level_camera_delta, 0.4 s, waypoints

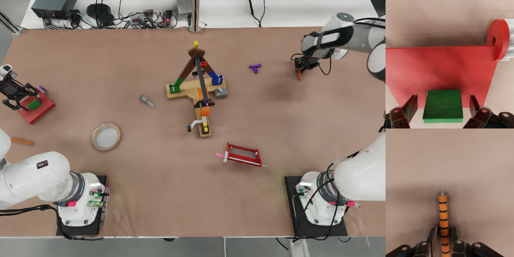R 609 920 700, 0 100 1, 99 1 -11, 22. L -844 890 467, 30 92 -26, 66 0 75, 74. Camera 934, -1 94 35, 100 1 0

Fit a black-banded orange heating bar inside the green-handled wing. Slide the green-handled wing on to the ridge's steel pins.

R500500500500500500478 L500500500500500500442
